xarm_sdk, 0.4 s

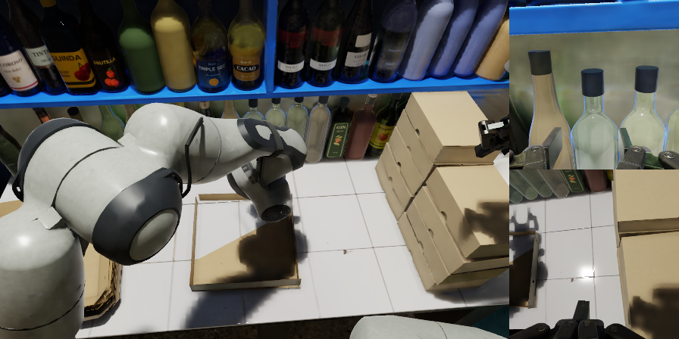R 329 -460 480, 30 13 -94, 0 -99 -14, 0. L 645 -40 248, 98 9 -17, 9 -100 -1, 56. Camera -110 -21 962, 64 -1 -77, -2 -100 0
right.set_servo_cartesian([328.6, -459.9, 480.2, -171.6, -17.4, -2.2])
right.set_gripper_position(0)
left.set_servo_cartesian([645.2, -40.3, 248.0, -177.8, -80.1, 2.8])
left.set_gripper_position(541)

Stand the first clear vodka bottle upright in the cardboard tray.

right.set_servo_cartesian([330.0, -460.4, 481.0, -171.7, -17.6, -2.6])
right.set_gripper_position(2)
left.set_servo_cartesian([698.8, -36.8, 249.9, -178.2, -80.0, 3.3])
left.set_gripper_position(538)
